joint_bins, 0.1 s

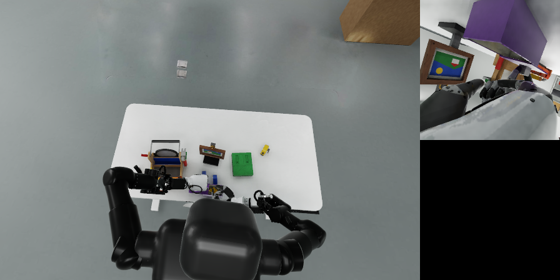R joints 18 -31 25 87 88 -28 -29, 284 -27 86, 76 57 -31, -65 69 -32, 19, tips -19 119 200, -20 164 220, -32 110 174, -53 115 167, -72 125 156. L joints -71 21 30 -89 130 13 5, 286 58 57, -5 4 -100, 4 -100 -4, 25, tips 30 114 189, 33 176 200, 39 126 148, 60 131 142, 82 134 135. Camera 37 5 1247, 41 0 -91, 4 -100 1

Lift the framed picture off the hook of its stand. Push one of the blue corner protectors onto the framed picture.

133 125 125 132 114 132 129 72 128 128 128 128 128 128 128 128 128 128 128 128 128 128 128 128 128 128 129 128 128 128 1 128 128 128 128 128 128 128 128 128 128 128 128 128 128 128
